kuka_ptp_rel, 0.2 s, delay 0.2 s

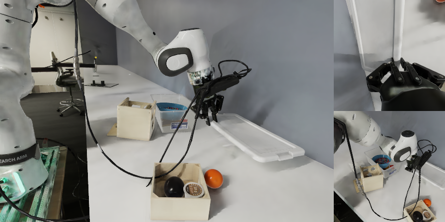R joints -8 15 -4 -117 6 153 -101, 661 -139 109, 33 -3 -94, -94 7 -33, 28. Camera 225 -662 366, 40 86 -32, 91 -41 3

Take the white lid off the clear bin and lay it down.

PTP_REL {A1 -0.81, A2 1.88, A3 0.80, A4 -0.39, A5 0.70, A6 2.62, A7 -1.28}
GRIP(0.2)
